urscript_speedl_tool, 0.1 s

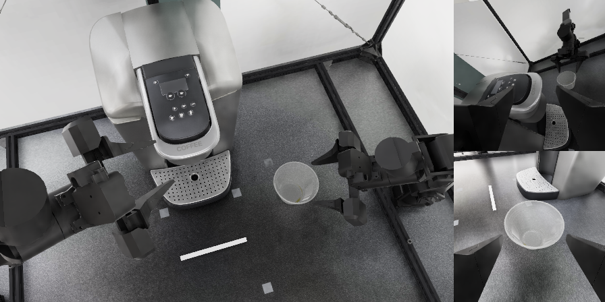R 193 729 272, -81 58 6, 7 0 100, 86. L -96 463 199, 74 30 60, 39 53 -75, 56. Camera 813, 0 90 43, 100 0 0

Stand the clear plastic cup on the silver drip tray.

speedl(in_tool([-0.021, 0.005, 0.047, 0.16, 0.04, -0.10]), a=5) # right
rq_move(0) # right
speedl(in_tool([0.000, 0.000, 0.000, 0.00, 0.00, 0.00]), a=5) # left
rq_move(84) # left
